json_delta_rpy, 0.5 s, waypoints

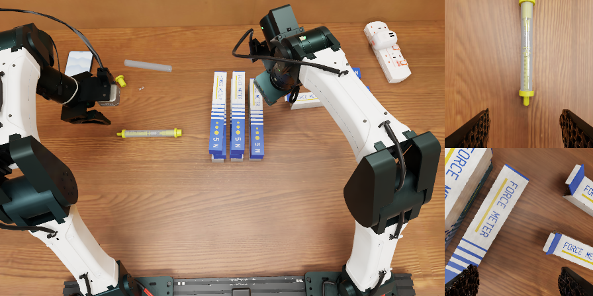R 452 -103 140, 29 2 -96, 51 -85 13, 58. L 402 299 143, 1 -41 -91, -100 1 -2, 50. Camera 68 26 801, 34 0 -94, -3 -100 -1

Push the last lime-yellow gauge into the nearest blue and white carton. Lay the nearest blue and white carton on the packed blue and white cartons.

{"right": {"position": {"x": 42.7, "y": -116.7, "z": 8.8}, "rotation": {"roll": 5.7, "pitch": 0.4, "yaw": 41.5}, "grip": 0.60}, "left": {"position": {"x": -0.1, "y": 0.0, "z": 0.0}}}
